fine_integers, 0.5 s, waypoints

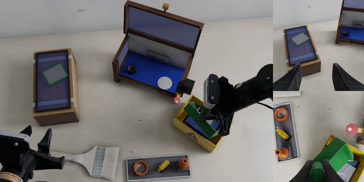R 299 -189 169, 6 54 -84, 96 -26 -10, 15. L 257 225 280, 85 -24 -47, -29 -96 -2, 42. Camera 4 33 950, 44 -6 -89, -13 -99 0
29854,-18923,16932,-21445,-15812,-5382,1460,25654,22516,28037,25547,-3915,15441,4205

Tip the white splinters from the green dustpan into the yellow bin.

27866,-16638,18192,-23946,-19066,-5292,0,25647,22520,28007,25599,-3878,15432,4226
